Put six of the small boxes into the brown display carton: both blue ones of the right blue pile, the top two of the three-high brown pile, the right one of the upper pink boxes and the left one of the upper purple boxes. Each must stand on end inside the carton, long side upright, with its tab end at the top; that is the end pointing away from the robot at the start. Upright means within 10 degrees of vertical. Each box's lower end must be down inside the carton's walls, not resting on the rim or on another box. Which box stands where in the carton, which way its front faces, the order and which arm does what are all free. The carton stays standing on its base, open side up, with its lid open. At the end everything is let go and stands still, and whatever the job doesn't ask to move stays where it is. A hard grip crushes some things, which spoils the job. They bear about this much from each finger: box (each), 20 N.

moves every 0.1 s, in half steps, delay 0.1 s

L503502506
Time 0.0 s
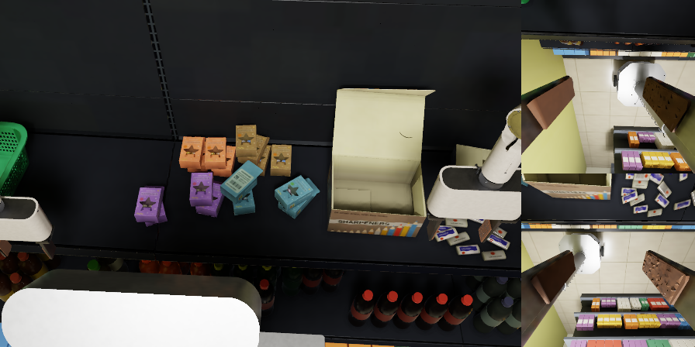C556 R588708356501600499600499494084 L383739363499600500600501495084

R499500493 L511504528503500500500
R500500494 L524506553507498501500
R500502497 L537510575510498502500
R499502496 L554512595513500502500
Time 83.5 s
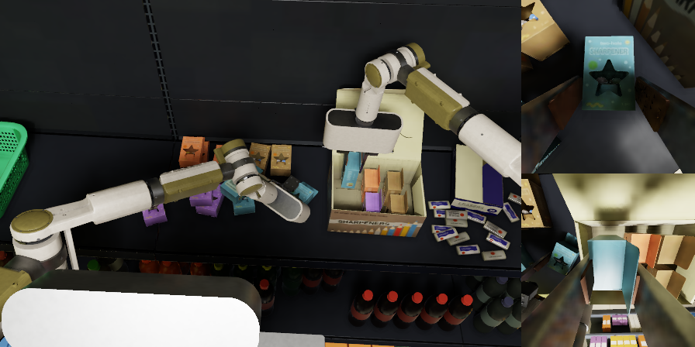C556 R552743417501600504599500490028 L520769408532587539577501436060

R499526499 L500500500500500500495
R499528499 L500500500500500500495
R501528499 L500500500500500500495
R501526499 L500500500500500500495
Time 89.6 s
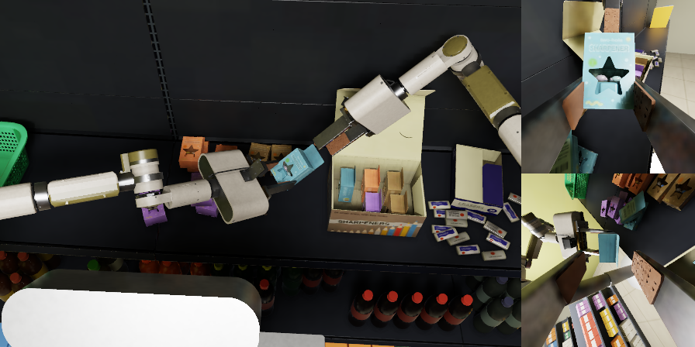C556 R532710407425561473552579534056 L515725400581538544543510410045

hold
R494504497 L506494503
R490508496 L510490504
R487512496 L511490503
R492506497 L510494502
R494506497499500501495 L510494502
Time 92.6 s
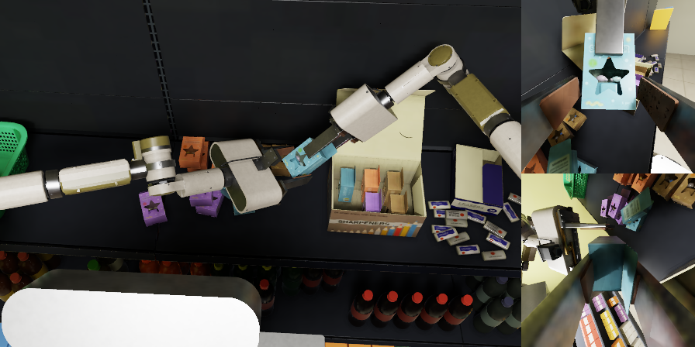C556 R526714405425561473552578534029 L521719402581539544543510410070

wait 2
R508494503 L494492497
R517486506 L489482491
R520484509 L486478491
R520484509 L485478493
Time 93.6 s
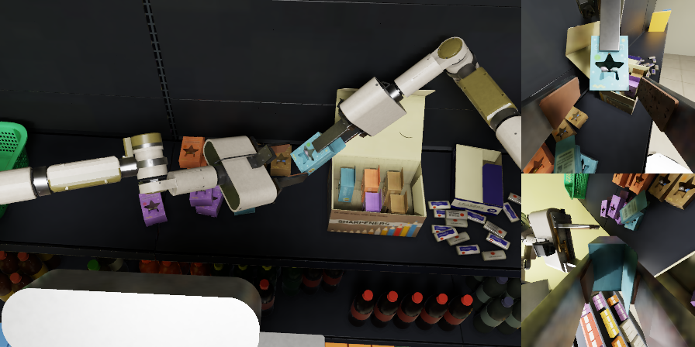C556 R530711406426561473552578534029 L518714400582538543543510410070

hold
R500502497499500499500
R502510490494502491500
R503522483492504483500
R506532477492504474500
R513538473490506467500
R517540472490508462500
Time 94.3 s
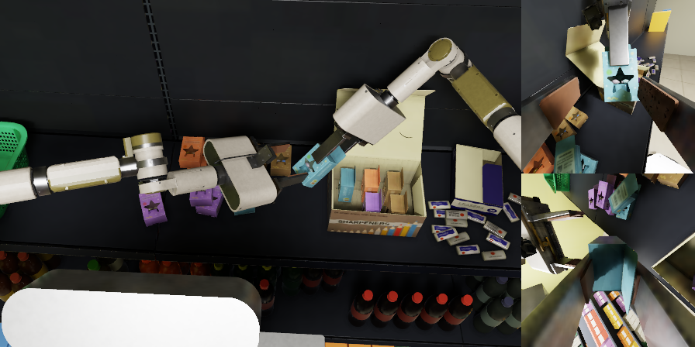C556 R530716402433568471562573528029 L518714400582538543543510410070

R523542475495510458500
R528540480499514456500
R533536485502516456500
R537532492507518456500
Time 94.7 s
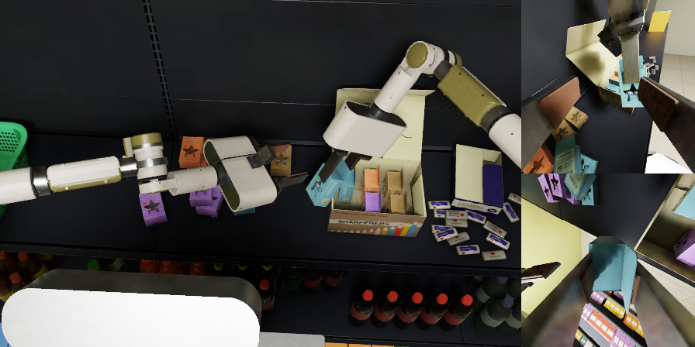C556 R536726396459587473587546516029 L518714400582538543543510410070

R537524500512520458500
R537516506516520462500
R532510513519520468500
R530504516519520473500
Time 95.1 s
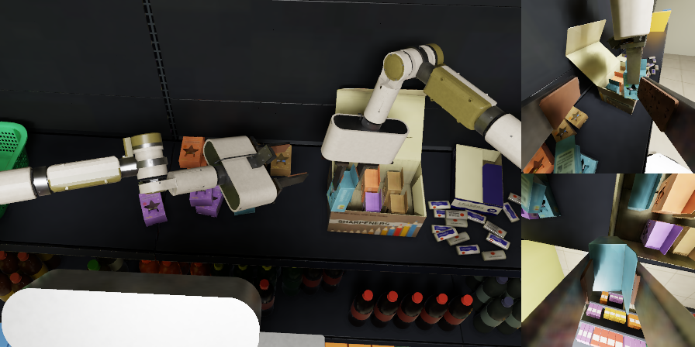C556 R544731396482597484598519505029 L518714400582538543543510410070

R525500517519516479500
R520496517519512485500
R513496513514510489500
R507496507507506493500
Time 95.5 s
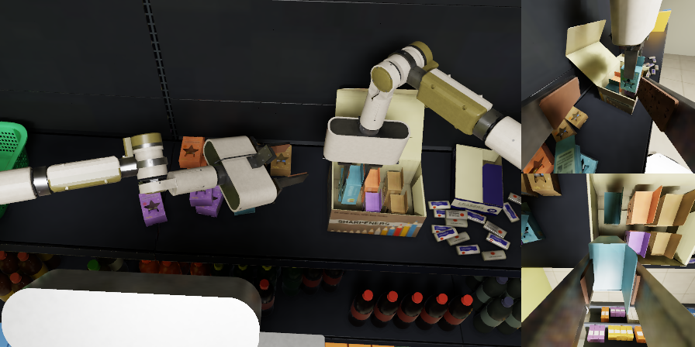C556 R549731400498600500600502493029 L518714400582538543543510410070

hold
hold
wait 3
R503512497
R504522496499500501500
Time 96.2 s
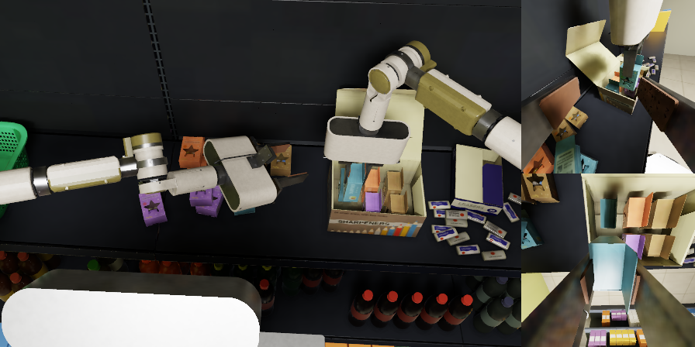C556 R550731401501600503600500491029 L518714400582538543543510410070

R503526497
R501528499
R500528497
R499526499
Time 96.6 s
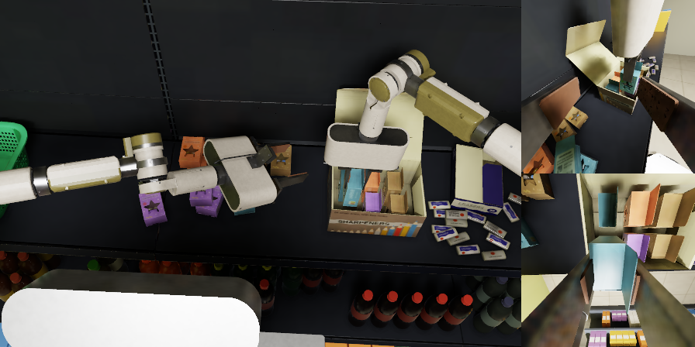C556 R551736401500600503600500491029 L518714400582538543543510410070

R500526500
R501528499
R501528499
R499528499
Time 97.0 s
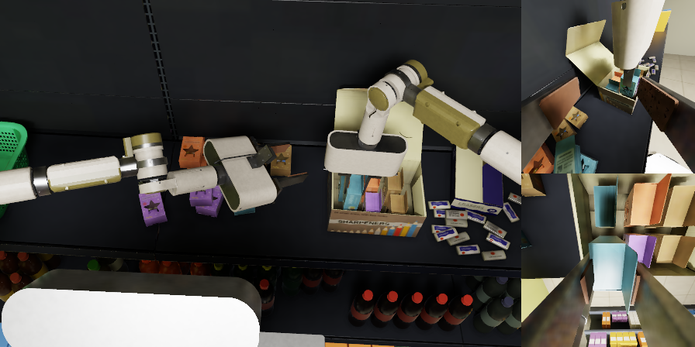C556 R551741401500600503600500490029 L518714400582538543543510410070

R499528499
R500526500
R501526499
R500528497
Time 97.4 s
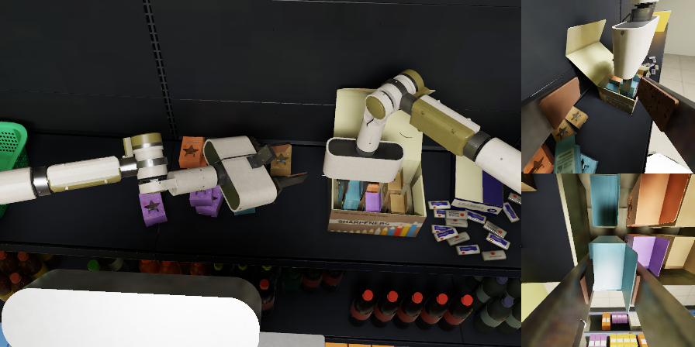C556 R551748401500600503600500490029 L518714400582538543543510410070

R499528499
R499528499
R499528499
R500526497
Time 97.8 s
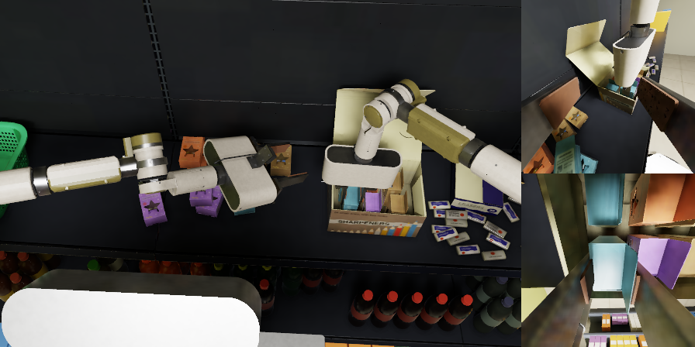C556 R551753401500600503600500490029 L518714400582538543543510410070

R501520499
R500516500
R499512499
R499508499
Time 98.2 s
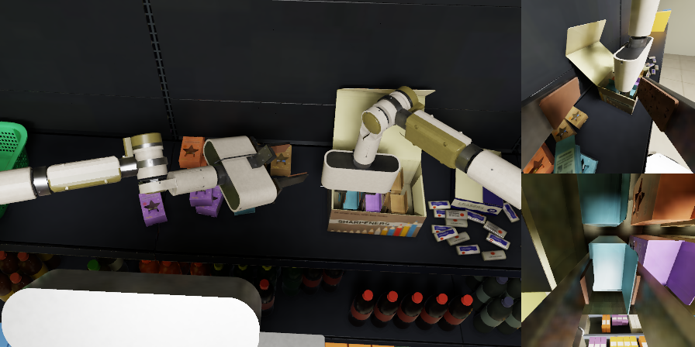C556 R551757401500600503600500490029 L518714400582538543543510410070

R500504500499500499516
R500502500499500499516
hold
hold
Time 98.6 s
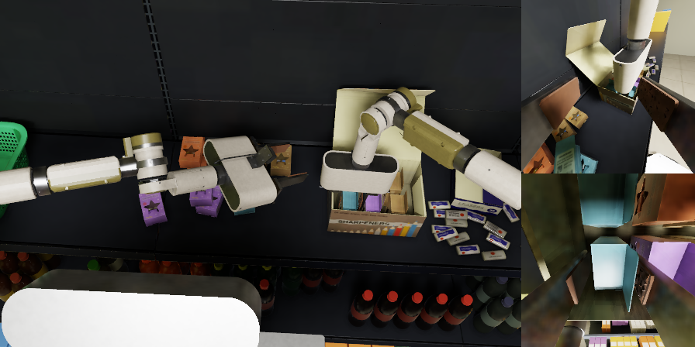C556 R551758401500600503599500490044 L518714400582538543543510410070

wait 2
R500490500
R500478500
R500474500
R500472503
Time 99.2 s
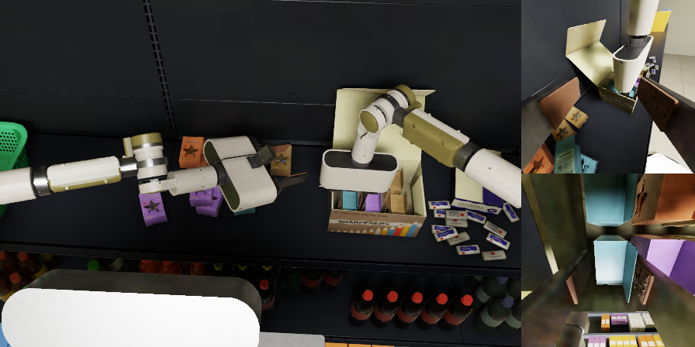C556 R551756401501600502600500491044 L518714400582538543543510410070

R500472503
R501474501
R501474501501500501512
R501474501501500501512
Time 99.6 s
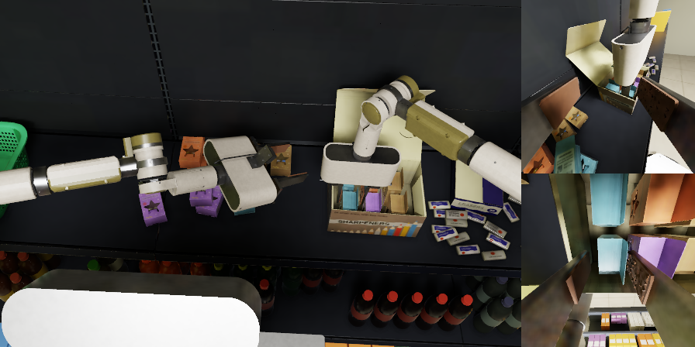C556 R551750401500600503600500491049 L518714400582538543543510410070

R501472501
R500472500
R500474500
R500474503
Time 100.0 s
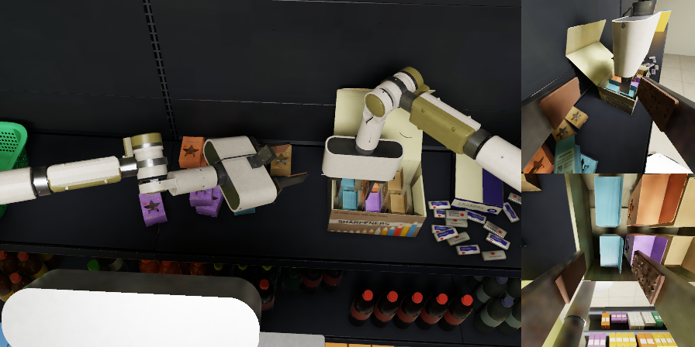C556 R551744401500600503600500491056 L518714400582538543543510410070

R500472503
R500472500
R501484501
hold
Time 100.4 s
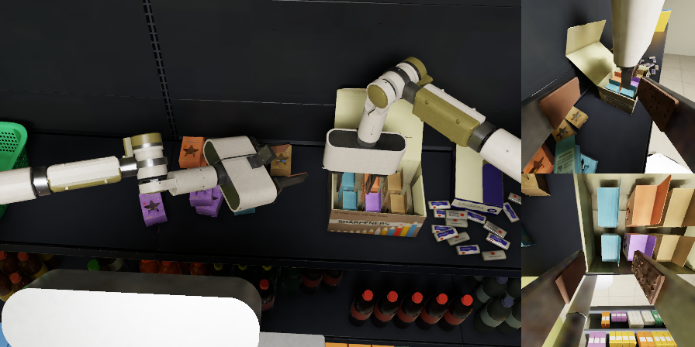C556 R551739401500600503600500491056 L518714400582538543543510410070

hold
hold
hold
hold
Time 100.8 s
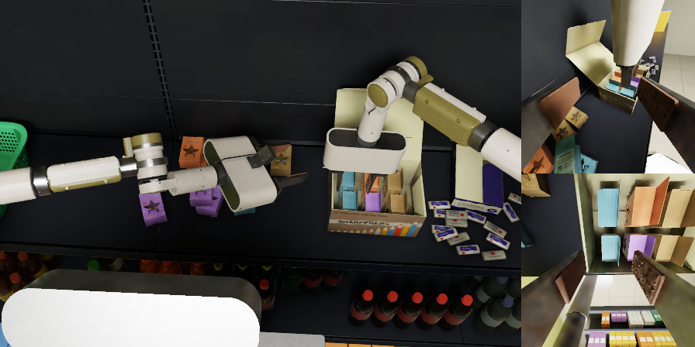C556 R551739401500600503600500491056 L518714400582538543543510410070

hold
hold
hold
hold
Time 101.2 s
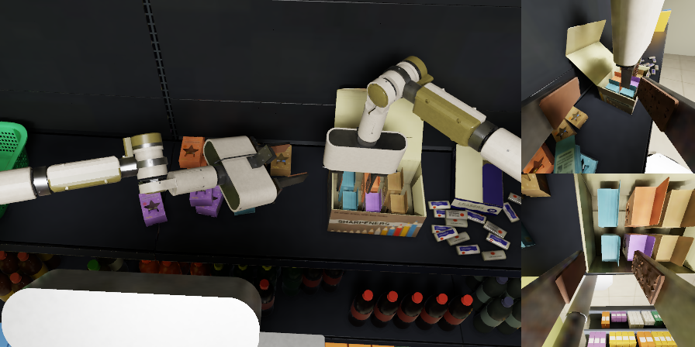C556 R551739401500600503600500491056 L518714400582538543543510410070

hold
hold
hold
hold
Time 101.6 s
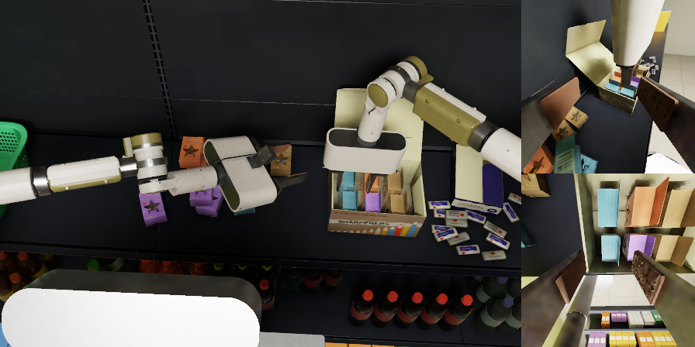C556 R551739401500600503600500491056 L518714400582538543543510410070

done
